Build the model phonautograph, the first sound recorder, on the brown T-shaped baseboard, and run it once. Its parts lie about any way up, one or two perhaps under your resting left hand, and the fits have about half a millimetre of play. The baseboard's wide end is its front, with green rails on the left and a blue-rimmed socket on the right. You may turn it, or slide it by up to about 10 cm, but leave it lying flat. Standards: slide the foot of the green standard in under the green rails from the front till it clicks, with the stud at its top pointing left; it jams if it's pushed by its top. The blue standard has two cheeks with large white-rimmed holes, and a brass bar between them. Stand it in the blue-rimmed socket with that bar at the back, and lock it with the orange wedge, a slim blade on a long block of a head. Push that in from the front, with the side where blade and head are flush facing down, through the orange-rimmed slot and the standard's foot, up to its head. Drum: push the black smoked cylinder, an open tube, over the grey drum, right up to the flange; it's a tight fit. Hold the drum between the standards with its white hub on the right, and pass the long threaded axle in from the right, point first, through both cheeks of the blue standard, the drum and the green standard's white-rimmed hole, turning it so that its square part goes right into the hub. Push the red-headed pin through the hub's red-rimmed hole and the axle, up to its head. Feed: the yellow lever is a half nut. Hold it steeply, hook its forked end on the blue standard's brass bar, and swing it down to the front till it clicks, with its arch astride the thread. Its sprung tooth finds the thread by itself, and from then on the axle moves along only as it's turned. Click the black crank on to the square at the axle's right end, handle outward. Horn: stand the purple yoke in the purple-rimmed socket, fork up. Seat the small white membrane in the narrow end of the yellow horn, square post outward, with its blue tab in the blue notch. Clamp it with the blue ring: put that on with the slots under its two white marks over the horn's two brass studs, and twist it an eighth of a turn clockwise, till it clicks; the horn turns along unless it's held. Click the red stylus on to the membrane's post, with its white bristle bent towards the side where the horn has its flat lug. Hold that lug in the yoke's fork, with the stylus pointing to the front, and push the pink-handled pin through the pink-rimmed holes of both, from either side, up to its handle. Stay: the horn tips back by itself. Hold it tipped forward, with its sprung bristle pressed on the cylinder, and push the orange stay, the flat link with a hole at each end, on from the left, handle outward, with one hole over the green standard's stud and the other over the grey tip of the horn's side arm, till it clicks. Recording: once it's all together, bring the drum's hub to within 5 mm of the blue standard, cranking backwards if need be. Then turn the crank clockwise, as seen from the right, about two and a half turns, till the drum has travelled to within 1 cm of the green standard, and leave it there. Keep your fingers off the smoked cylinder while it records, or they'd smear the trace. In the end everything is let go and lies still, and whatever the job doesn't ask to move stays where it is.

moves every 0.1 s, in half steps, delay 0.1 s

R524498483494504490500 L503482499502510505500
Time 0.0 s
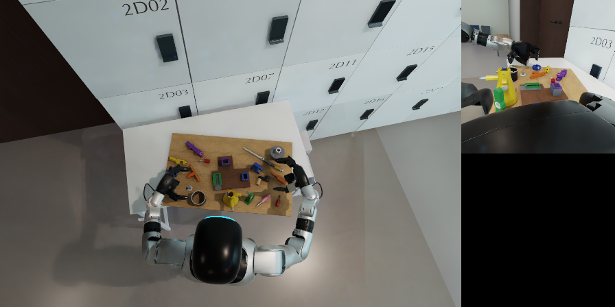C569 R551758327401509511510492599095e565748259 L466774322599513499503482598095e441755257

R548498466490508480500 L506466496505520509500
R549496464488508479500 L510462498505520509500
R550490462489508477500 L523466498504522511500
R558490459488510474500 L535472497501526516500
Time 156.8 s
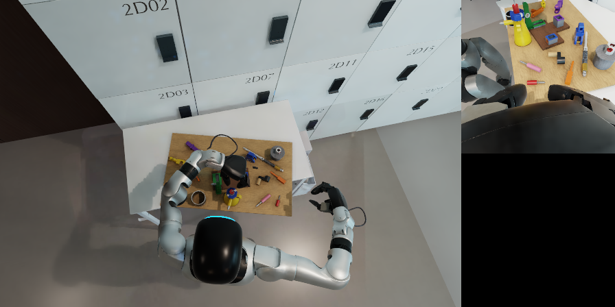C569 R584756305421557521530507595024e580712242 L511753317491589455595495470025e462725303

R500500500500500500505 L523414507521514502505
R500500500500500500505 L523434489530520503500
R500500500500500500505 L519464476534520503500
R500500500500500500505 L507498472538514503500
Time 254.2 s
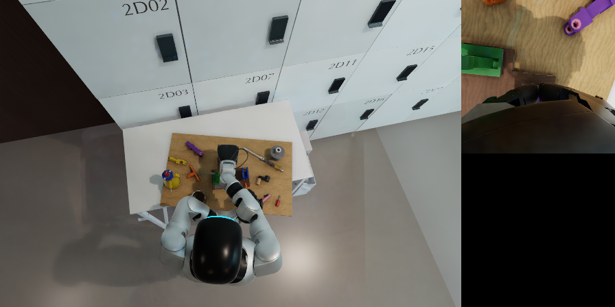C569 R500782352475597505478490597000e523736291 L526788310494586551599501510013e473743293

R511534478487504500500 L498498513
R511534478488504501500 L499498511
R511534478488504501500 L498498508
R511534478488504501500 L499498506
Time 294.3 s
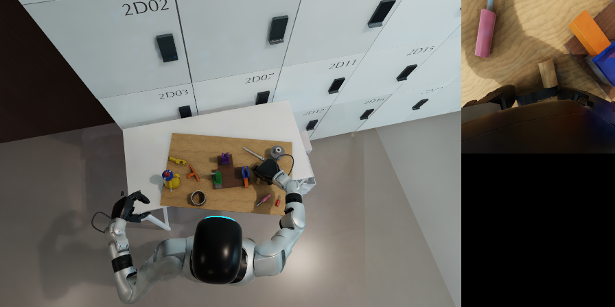C569 R543791333492599486418501557046e561739280 L432762296581556514485497599028e432737230

L500500500500500500505
L500500500500500500505
L500500500500500500505
R503480499 L500500500500500500505
R502460501 L500500500500500500505
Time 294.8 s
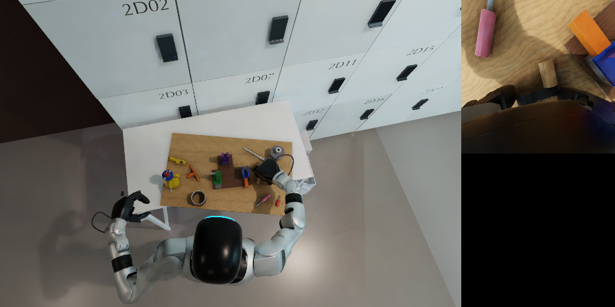C569 R544791333492599485418502557046e561740279 L432762296581556514485497599028e432737230

R504458502503516504490 L500500500500500500505
R509464509508534506490 L500500500500500500505
R514470512509544504490 L500500500500500500505
R519468516509546504490 L500500500500500500505
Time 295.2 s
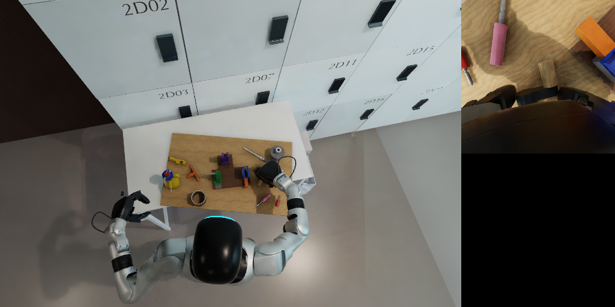C569 R545789330492598482424506565046e564741274 L432762296581556514485497599028e432737230

R522470513509548504490 L500500500500500500505
R523472511510548503490 L500500500500500500505
R524472510508548502490 L500500500500500500505
R523472511509548500490 L500500500500500500505
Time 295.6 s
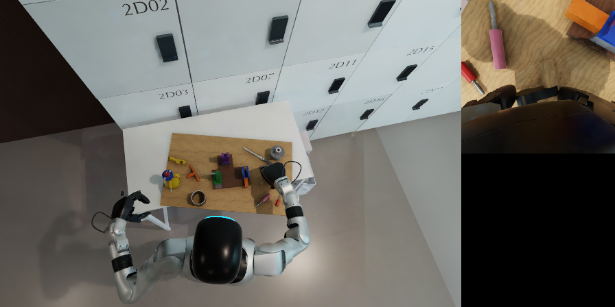C569 R549788329487598485445505583046e565745268 L432762296581556514485497599028e432737230

R525474508509546500490 L500500500500500500505
R528476507508546497490 L500500500500500500505
R526480506508544497490 L500500500500500500505
R523484507507542499490 L500500500500500500505
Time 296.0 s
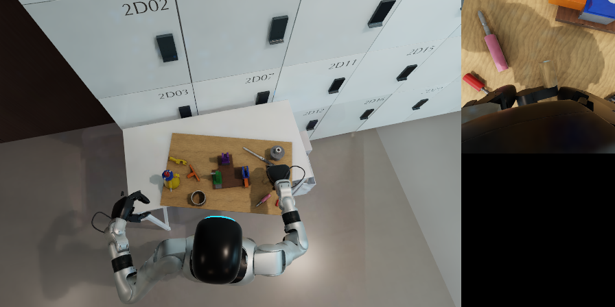C569 R552786328483598489469505595046e564748264 L432762296581556514485497599028e432737230

R519496507507526499490 L500500500500500500505
R512502508508512497490 L500500500500500500505
R507508508506504496490 L500500500500500500505
R505502509506502496490 L500500500500500500505
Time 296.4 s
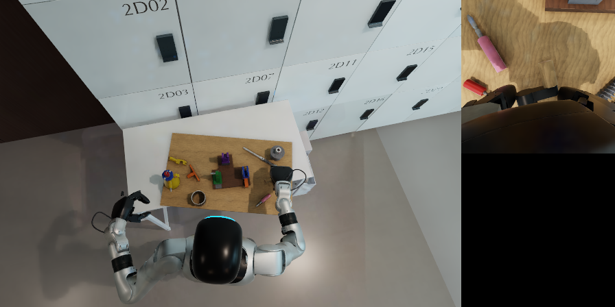C569 R554787328482598492483505598046e562750264 L432762296581556514485497599028e432737230

R505504509506500496490 L500500500500500500505
R505504509508500497490 L500500500500500500505
R503506508505500498490 L500500500500500500505
R501506507 L500500500500500500505
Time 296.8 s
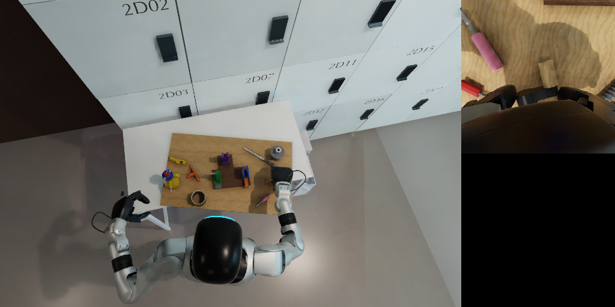C569 R555789328482598493484504599046e562750264 L432762296581556514485497599028e432737230

R500502509 L500500500500500500505
R499494511505498498490 L500500500500500500505
R500492509506498496490 L500500500500500500505
R500492509505498498490 L500500500500500500505
